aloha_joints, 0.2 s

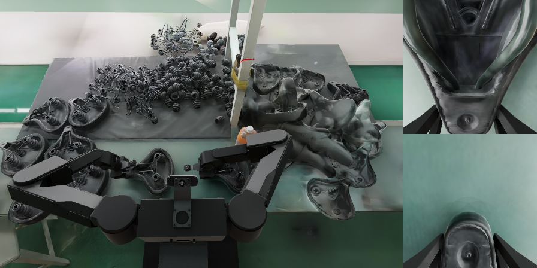R joints -76 32 111 -116 -65 4 68, 291 -84 31, -1 4 -100, 100 9 0, 52. L joints 77 -71 -109 103 45 -45 -26, 301 311 28, 1 -35 -94, -100 -2 0, 51. Camera -151 -47 1166, 51 -2 -86, -1 -100 1
[1.344, -1.246, -1.901, 1.789, 0.780, -0.781, -0.460, 0.51, -1.331, 0.552, 1.942, -2.023, -1.129, 0.073, 1.187, 0.52]

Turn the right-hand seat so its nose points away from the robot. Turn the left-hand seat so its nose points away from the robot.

[1.375, -1.185, -1.884, 1.726, 0.710, -0.879, -0.393, 0.35, -1.326, 0.523, 1.904, -1.981, -1.175, -0.005, 1.201, 0.35]
